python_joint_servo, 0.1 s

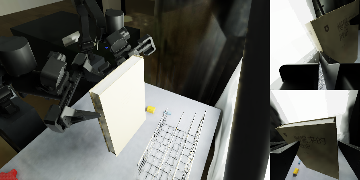R joints 1 94 68 18 -21 12, 510 -176 290, 92 38 -13, 34 -91 -26, 86. L joints -27 111 84 22 6 26, 527 -38 275, 84 -54 -10, -53 -73 -43, 0. Camera 713 -366 555, -38 63 -68, 86 51 0
right.servo_j([0.025, 1.640, 1.185, 0.320, -0.364, 0.212])
right.gripper.move(0.086)
left.servo_j([-0.468, 1.945, 1.464, 0.379, 0.104, 0.460])
left.gripper.move(0.000)

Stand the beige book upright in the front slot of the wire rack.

right.servo_j([0.042, 1.665, 1.255, 0.288, -0.382, 0.211])
left.servo_j([-0.459, 1.954, 1.520, 0.331, 0.126, 0.463])
